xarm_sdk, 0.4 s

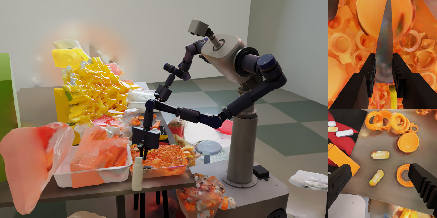R 341 -386 124, 55 5 -83, 9 -100 0, 63. L 618 223 62, 21 15 -97, 62 -79 1, 16. Camera 1009 1614 861, -32 -88 -34, -94 34 0
right.set_servo_cartesian([340.8, -386.3, 124.0, -179.8, -33.6, 5.0])
right.set_gripper_position(654)
left.set_servo_cartesian([618.1, 222.8, 62.5, 179.6, -14.9, 38.3])
left.set_gripper_position(161)

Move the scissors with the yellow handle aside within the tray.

right.set_servo_cartesian([345.3, -387.2, 127.0, -180.0, -34.0, 5.0])
right.set_gripper_position(663)
left.set_servo_cartesian([606.1, 219.2, 94.8, 180.2, -14.6, 36.1])
left.set_gripper_position(7)
